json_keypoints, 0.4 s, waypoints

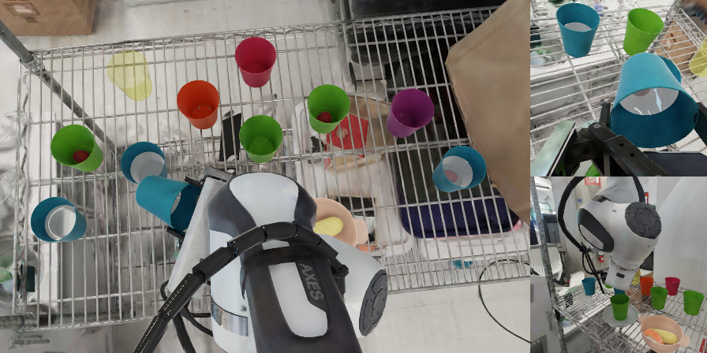R 682 107 152, 46 64 -61, 88 -41 24, 75. Camera 531 -2 855, 25 -2 -97, -8 -100 0
{"arm": {"points": [626.0, 29.7, 225.0, 639.8, 125.9, 140.1, 723.5, 87.4, 163.2]}}

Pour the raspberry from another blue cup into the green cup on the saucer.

{"arm": {"points": [605.2, 14.5, 197.8, 642.5, 112.2, 133.1, 689.5, 88.0, 146.5]}}
